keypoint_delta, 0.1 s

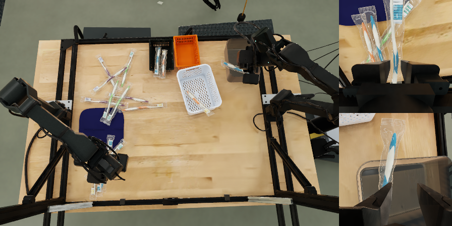R 297 884 461, -33 86 38, 8 -37 92, 26. L -245 940 51, -1 99 -16, 99 -1 -12, 18. Camera 1027, 0 96 26, 100 0 0

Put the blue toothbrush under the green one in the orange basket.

R500500500501499504500502496 L523479541485501510520501502
